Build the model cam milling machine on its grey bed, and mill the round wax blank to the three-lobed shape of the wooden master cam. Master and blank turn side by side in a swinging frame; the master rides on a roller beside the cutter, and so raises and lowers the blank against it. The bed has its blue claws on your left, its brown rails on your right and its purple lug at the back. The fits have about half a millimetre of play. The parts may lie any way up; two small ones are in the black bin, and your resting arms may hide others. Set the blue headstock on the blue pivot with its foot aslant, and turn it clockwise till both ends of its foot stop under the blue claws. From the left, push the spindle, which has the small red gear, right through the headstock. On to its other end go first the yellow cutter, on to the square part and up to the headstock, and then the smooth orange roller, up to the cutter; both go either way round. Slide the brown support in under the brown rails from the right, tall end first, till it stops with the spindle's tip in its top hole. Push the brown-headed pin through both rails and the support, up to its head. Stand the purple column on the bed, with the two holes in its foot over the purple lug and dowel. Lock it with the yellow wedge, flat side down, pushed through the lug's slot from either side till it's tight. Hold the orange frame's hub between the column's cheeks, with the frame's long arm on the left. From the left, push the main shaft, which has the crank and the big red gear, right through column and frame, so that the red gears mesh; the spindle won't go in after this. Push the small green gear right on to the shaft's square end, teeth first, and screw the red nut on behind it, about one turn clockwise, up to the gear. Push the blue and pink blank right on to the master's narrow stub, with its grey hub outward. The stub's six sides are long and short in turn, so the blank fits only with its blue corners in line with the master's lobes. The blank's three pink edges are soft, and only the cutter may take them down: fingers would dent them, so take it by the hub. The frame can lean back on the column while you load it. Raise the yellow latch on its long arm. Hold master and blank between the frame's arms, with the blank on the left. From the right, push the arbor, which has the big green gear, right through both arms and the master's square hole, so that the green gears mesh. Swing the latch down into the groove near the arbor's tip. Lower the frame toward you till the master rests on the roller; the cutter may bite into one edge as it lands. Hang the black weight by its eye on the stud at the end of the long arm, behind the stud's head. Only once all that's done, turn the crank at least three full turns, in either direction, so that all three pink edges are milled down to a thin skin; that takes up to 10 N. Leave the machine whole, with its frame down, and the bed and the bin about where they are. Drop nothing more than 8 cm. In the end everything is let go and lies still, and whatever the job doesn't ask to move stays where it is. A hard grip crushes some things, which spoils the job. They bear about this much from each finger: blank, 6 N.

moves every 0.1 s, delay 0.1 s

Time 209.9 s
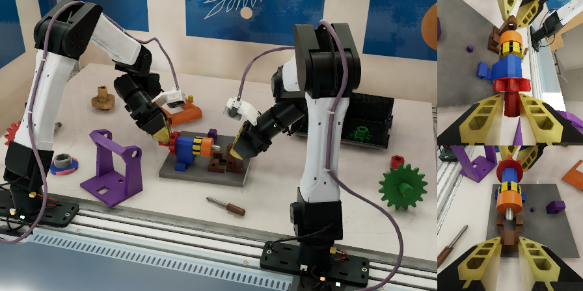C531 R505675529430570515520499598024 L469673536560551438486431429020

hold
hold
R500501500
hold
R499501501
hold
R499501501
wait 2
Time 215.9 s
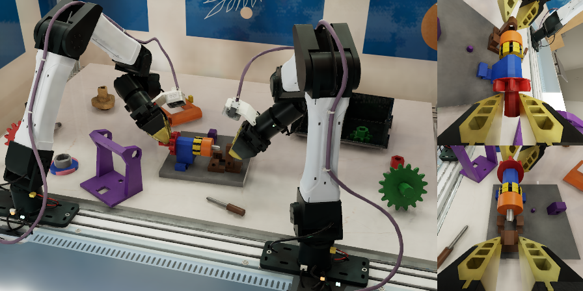C531 R504675530430570515520499598024 L469673536560552438486431429020

R497500501
R497500501
R497500501
R498500502
R498500502
R498500502
R498500502
R498500502
R498500501
hold
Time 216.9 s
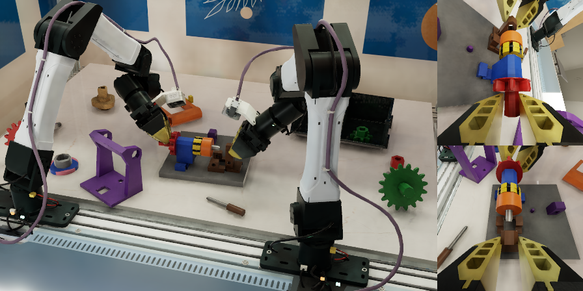C531 R504675530430570515520500598024 L469673536560552438486431429020

hold
hold
R501500500
R503500499
R505500498
R507499497
R505499497
R503499497
R502499497
R502499497
R502499497
R502499497
R501499498
R500499498
R500499498
R501499498
R501499498
R501499498
R500499498
R500499498
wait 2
R501499499
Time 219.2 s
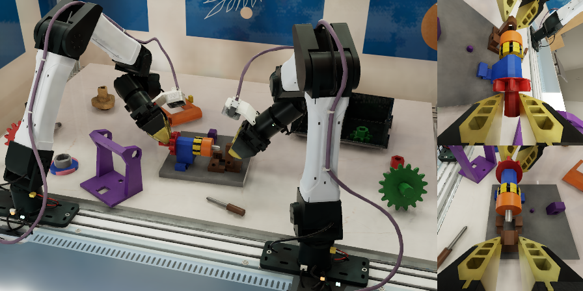C531 R504675530430570515520499598024 L469673536559551438487431429020

R502499499
R502499499
R502499499
R502499499
R502499499
R502499499
R502499499
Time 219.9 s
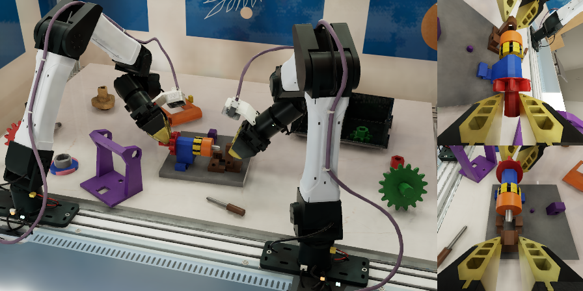C531 R504675530430570515520499598024 L469673536559551438487431429020

R501499499
R500500498
hold
hold
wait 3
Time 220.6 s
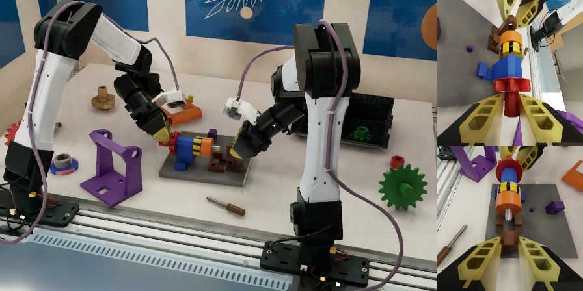C531 R505675530430570515520499598024 L469673536559551438487431429020

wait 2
R499499500
hold
R499499501
R498499501
R498499501
R497499501
R497499501
R497499501
R497499502
R497499502
R497499502
R496499502
R496499502
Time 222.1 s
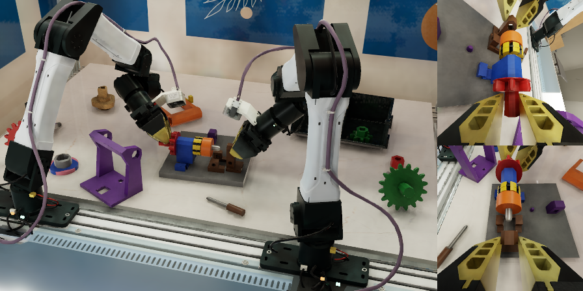C531 R505675530430570515521500598024 L469673536559551438487431429020

R497499502
R497499502
R497499502
R498499502
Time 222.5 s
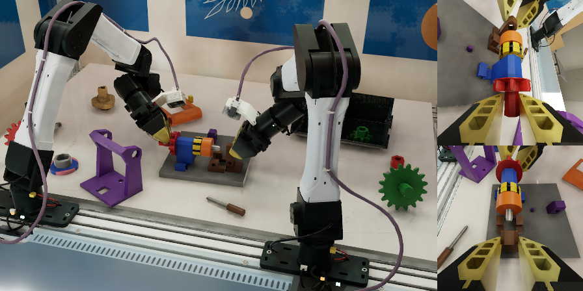C531 R504675529430570515521500598024 L469673536559551438487431429020

R499500502
R499500502
R499500502
R499500502
R499500502
R500500502
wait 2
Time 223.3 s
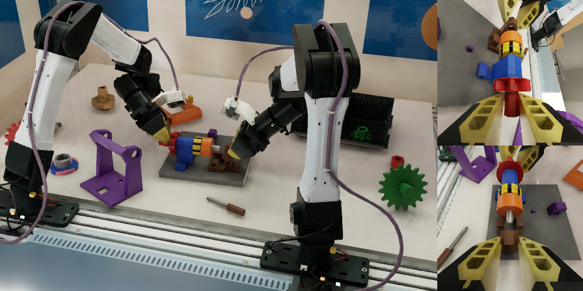C531 R504675530430570515520500598024 L469673536559551438487431429020

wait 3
L500500500500500500522
L500500500500500500522
L500500500500500500518
L500503503
